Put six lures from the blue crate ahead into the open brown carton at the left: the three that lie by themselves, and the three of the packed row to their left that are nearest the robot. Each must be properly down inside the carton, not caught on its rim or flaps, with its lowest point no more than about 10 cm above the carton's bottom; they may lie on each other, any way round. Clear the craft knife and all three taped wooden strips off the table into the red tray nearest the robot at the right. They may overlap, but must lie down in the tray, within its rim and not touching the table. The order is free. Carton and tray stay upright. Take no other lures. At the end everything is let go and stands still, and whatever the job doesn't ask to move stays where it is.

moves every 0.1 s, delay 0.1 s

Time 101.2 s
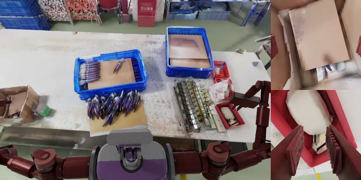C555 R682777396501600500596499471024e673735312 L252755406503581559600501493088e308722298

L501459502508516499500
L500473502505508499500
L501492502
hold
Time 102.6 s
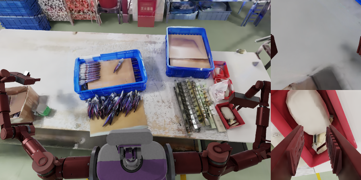C555 R682777396501600500596499471024e673735312 L298752461520574565592509462089e323721334

L653522584505512500500e549508551
L612515553504510500500e536505535
L618514540504510499500e538506530
L668520545506513498500e556507539
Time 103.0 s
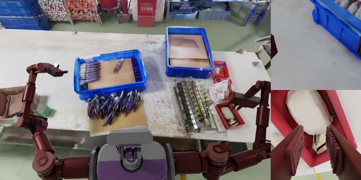C555 R682777396501600500596499471024e673735312 L345759488528570566586512451089e337724350

L625513527504511498500e541505527
L615511512504510498500e539505521
L646515507505512496500e551506524
L654511497505514495500e554504522
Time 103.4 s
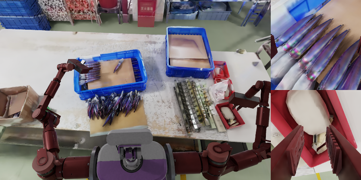C555 R682777396501600500596499471024e673735312 L402765502541563566578513439089e354726362

L612509490503510496500e541503514
L567505491501506498500e525502508
L525502496e510501503
L504500499
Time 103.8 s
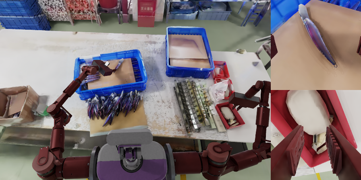C555 R682777396501600500596499471024e673735312 L444768500552559562570513429089e370727369

hold
hold
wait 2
L503503504499495499460
L505505507498491499460
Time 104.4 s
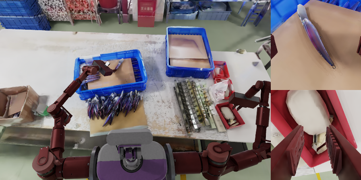C555 R682777396501600500596499471024e673735312 L444769501551559562571511431078e371727369

L505506508498491500480
L506507508498491499494
L507506508498490499500
L506507508498490499500
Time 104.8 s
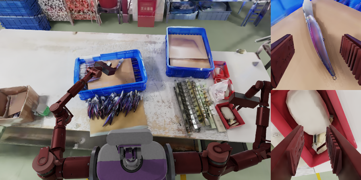C555 R682777396501600500596499471024e673735312 L446772504543561567581507442050e375726370

L506506508498491499500
L506507508497491499500
L507506507497491499500
L507506508498490500500
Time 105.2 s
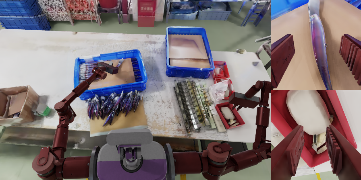C555 R682777396501600500596499471024e673735312 L448775507534562570589502454049e382726372

L507506508498490499500
L507506507498491499500
L504509504499495500500
L503512501
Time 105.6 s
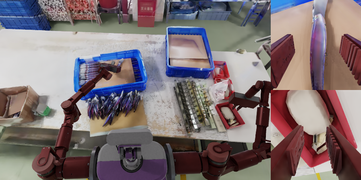C555 R682777396501600500596499471024e673735312 L451778511526564572594500467049e391725373

L501514500
L500515499
L500511500
L501508500
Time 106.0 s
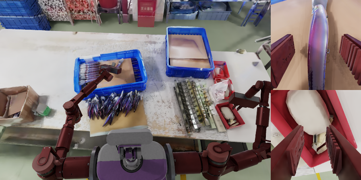C555 R682777396501600500596499471024e673735312 L450783511525564573595500468049e393727373

L501506500
L500506499
L500504499500500500460
L500501500500500500460
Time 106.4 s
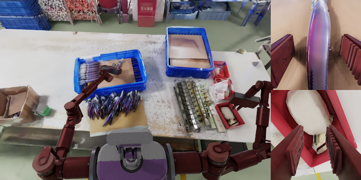C555 R682777396501600500596499471024e673735312 L450785511525564573595501467038e394728373

L500501500499500500473
L500501500499500500479
L501500500500500500479
L500500500500500500479
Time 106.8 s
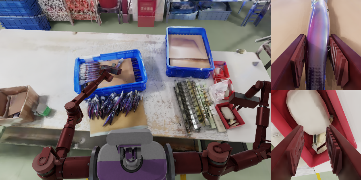C555 R682777396501600500596499471024e673735312 L450785512525564573595501467022e395728373

L500494499
L500486500
L498477496
L497471493
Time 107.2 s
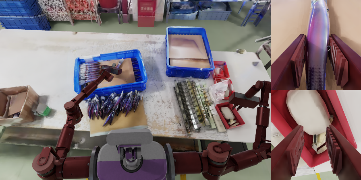C555 R682777396501600500596499471024e673735312 L451784510525565571594500467022e394727373

L495458492
L495450492
L481457489496493501490
L469465486492487501490
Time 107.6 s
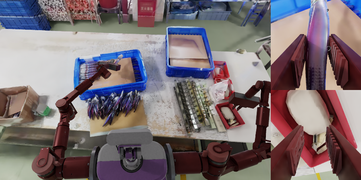C555 R682777396501600500596499471024e673735312 L449766506523566571595500469022e384720374

L480481492495492501490
L496494499
hold
hold
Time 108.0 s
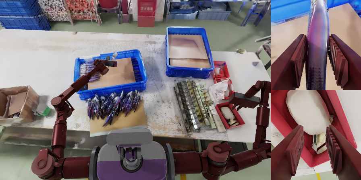C555 R682777396501600500596499471024e673735312 L442758503516570569598498479022e379714374

L489500501e495501499
L460499503498497501490e482503496
L420499504496493501490e466505492
L383498500494491501490e449508485
L353497489493490501490e437510476
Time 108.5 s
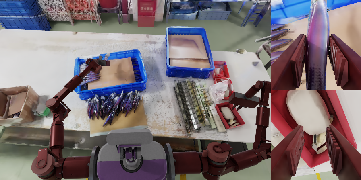C555 R682777396501600500596499471024e673735312 L419758503511573567599500484022e370716371

L334495474492489501490e429511466
L397497480495493500490e457506478
L393495468495493499490e456506471
L347490440493492500490e438508453
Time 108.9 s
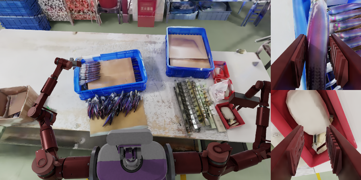C555 R682777396501600500596499471024e673735312 L363756492503580561600500496022e347719359

L391494457496493500490e457505466
L398490445497494499490e460504461
L364482411496495499490e448504441
L406488438497495500490e466501459
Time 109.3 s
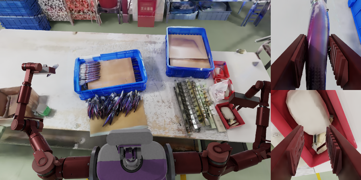C555 R682777396501600500596499471024e673735312 L311752465498584555600499505022e328721341

L421485434498496500490e472499459
L401475403499497500490e465499442
L429483432500495500490e477499459
L448483441500497500490e484497466
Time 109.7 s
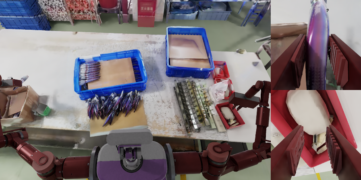C555 R682777396501600500596499471024e673735312 L273744431495585552599500511022e314721319

L443478423e482495457
L446478425501497501490e484496458
L472487457e492499476
L490496483e497498491
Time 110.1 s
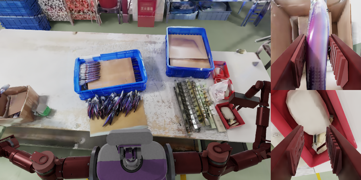C555 R682777396501600500596499471024e673735312 L255736403493585553599500513022e309720305

L498499497
hold
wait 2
L500506502e500501500
L500521507e500504495
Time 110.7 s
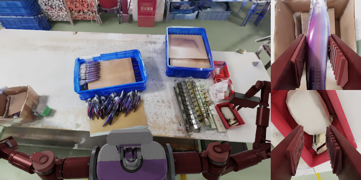C555 R682777396501600500596499471024e673735312 L253736401493585552599501513022e308720303

L500541510499501500490e499507487
L500558510e498508481
L500567506e498509476
L500570500e498507474
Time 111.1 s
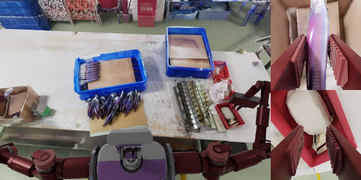C555 R682777396501600500596499471024e673735312 L253754406493585553599501512022e308723297

L500565494e498505476
L499552491e498502480
L499531493e499500488
L500513496e500500495
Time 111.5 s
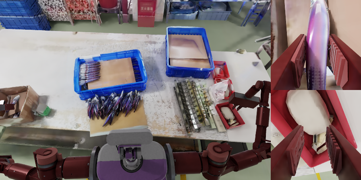C555 R682777396501600500596499471024e673735312 L253777404493585552599501512022e307724289

L500502499
hold
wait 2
L500504500
L500508500500499500490
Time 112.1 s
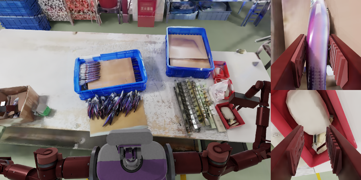C555 R682777396501600500596499471024e673735312 L253780403493585552599501512022e307724288

L500509500
L500509501
L500509501
L501508500
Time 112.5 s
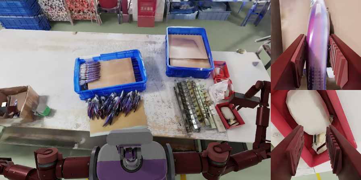C555 R682777396501600500596499471024e673735312 L253783404492585552599502513022e307725288

L501509500
L500509500
L500505500501500499522
L500502500500500499522
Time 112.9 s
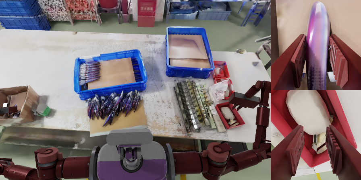C555 R682777396501600500596499471024e673735312 L253785404492585552599502513022e308726288

L500501500500500500512
hold
hold
hold
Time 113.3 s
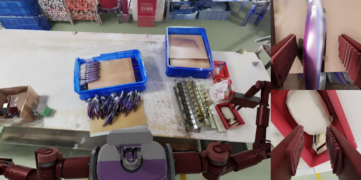C555 R682777396501600500596499471024e673735312 L253787404493585552599501513043e308726288

L500493500
L500486500
L500474500
L500466500
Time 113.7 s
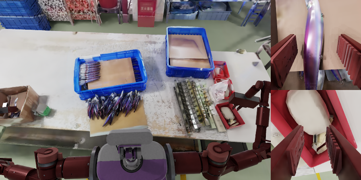C555 R682777396501600500596499471024e673735312 L253783404493585552599500513043e308725288

L499462500
L499462501
L499455501
L500445501
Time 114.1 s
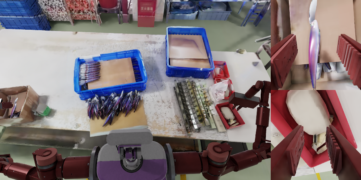C555 R682777396501600500596499471024e673735312 L253767404493585552599500513043e307722290

L499442501
L499442501
L500465502
L501490502
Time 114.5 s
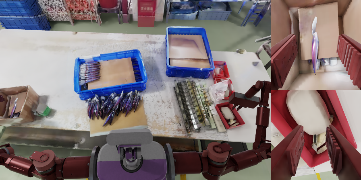C555 R682777396501600500596499471024e673735312 L253745403493585553599500513043e307719297

hold
hold
hold
hold
